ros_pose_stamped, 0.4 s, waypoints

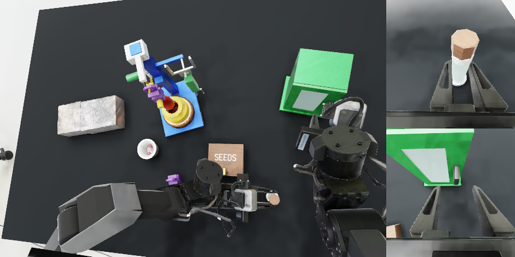R 419 -332 148, 75 -15 -64, -20 -98 0, 44. L 252 -229 44, 0 -94 -33, -100 1 0, 22. Camera 302 -190 703, 17 24 -96, 5 -97 -23
right_pose: {position: {x: 0.4188, y: -0.3324, z: 0.1480}, orientation: {x: 0.902, y: -0.093, z: 0.421, w: 0.041}}
right_gripper: {position: 0.0443}
left_pose: {position: {x: 0.2516, y: -0.2294, z: 0.0444}, orientation: {x: 0.575, y: -0.580, z: 0.409, w: 0.408}}
left_gripper: {position: 0.0218}

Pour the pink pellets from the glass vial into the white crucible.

right_gripper: {position: 0.0452}
left_pose: {position: {x: 0.2520, y: -0.2295, z: 0.0346}, orientation: {x: 0.577, y: -0.578, z: 0.410, w: 0.406}}
left_gripper: {position: 0.0000}
